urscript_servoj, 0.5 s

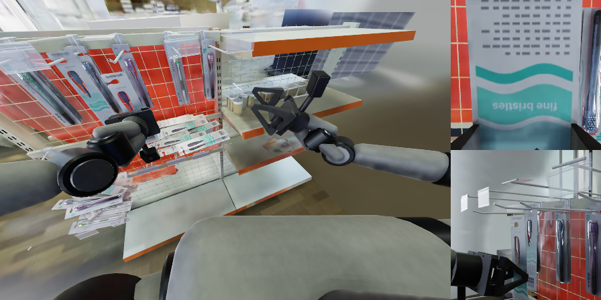R joints 49 113 66 -149 111 -38 -34, 378 -16 1073, 15 90 42, 99 -17 0, 89. L joints -123 87 -134 -130 -84 24 -51, 417 324 997, 87 43 -25, -45 90 -3, 46. Torso joints 619. Base. Camera 64 61 1222, 69 0 -72, -1 -100 0
servoj([0.8590, 1.9764, 1.1512, -2.6036, 1.9399, -0.6580, -0.5995]) # right
rq_move(3) # right
servoj([-2.1554, 1.5208, -2.3430, -2.2763, -1.4747, 0.4220, -0.8925]) # left
rq_move(126) # left
set_torso([0.619])
set_base([0.000, 0.000, 0.0000])

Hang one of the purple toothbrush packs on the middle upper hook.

servoj([-2.1225, 1.6475, -2.2153, -2.3222, -1.5061, 0.2716, -0.8753]) # left
rq_move(133) # left
set_base([0.000, 0.000, -0.0001])
